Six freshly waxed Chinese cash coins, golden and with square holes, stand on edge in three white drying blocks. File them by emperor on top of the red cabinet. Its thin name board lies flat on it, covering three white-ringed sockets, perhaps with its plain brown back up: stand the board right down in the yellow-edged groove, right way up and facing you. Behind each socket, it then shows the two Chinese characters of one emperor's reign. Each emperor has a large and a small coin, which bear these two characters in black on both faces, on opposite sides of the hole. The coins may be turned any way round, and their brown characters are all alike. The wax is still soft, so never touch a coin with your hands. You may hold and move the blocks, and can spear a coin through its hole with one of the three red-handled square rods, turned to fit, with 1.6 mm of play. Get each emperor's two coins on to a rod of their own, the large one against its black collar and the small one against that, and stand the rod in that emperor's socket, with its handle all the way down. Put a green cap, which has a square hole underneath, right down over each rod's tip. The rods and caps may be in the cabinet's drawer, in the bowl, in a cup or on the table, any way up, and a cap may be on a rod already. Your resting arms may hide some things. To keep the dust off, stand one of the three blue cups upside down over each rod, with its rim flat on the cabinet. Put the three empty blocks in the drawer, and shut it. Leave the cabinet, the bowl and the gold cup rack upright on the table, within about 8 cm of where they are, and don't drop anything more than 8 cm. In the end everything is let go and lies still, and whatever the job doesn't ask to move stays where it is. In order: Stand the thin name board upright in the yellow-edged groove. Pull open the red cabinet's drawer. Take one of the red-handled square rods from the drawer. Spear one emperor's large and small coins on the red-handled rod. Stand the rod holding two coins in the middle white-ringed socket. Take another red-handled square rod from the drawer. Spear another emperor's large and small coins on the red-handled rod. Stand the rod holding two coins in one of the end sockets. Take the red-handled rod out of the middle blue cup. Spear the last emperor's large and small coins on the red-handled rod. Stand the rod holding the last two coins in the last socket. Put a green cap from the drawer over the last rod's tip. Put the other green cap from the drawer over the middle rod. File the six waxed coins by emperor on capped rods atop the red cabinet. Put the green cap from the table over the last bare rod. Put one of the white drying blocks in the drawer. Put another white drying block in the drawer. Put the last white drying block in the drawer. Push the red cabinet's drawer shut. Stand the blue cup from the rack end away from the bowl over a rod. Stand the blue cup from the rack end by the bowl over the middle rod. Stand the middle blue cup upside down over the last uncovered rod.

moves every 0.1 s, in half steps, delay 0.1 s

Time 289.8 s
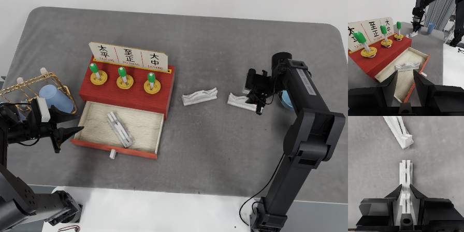C567 R573713357468594510528500596020 L432683321579549536545492411038

R500500502500500500487
R500500500500500500487
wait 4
R496466498
R492432494
R471428484502504500490
R453442475502508500490
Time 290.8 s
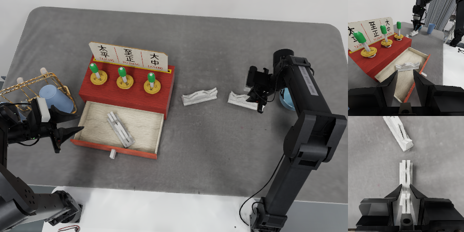C567 R572705356468594510529499596020 L432683321579549536545492411038

R442462468500512500490
R444468467500514500490
R446466469502514498490
R445464475504514498490
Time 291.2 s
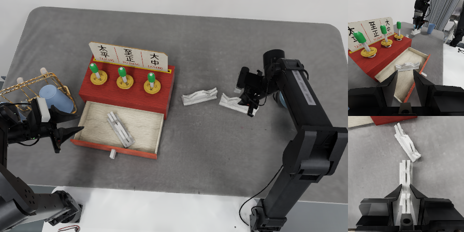C567 R559699347468594510536503593020 L432683321579549536545492411038

R445466475504514498490
R445466475504514500490
R447464475504514500490
R445464475506514498490
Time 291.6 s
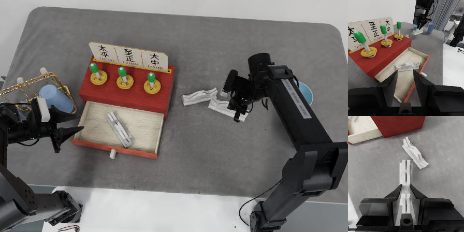C567 R547694340469594511542503591020 L432683321579549536545492411038

R445464475506514498490
R445464475506514500490
R445466477504516500490
R443466477504516500490
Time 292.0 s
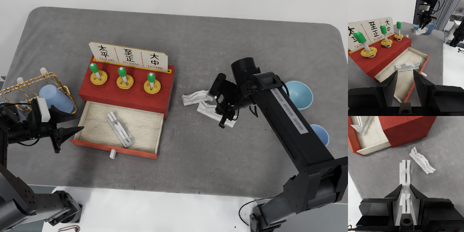C567 R538689334470594513547503588020 L432683321579549536545492411038

R443468477504516500490
R443468479506516500490
R441472480506516500490
R439472482506516500490
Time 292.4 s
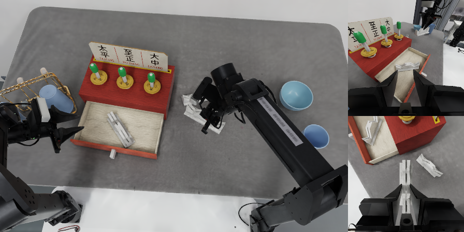C567 R526686328472595515554503584020 L432683321579549536545492411038

R437474486506518500490
R437476488506518500490
R437480488506518500490
R434482490506518500490
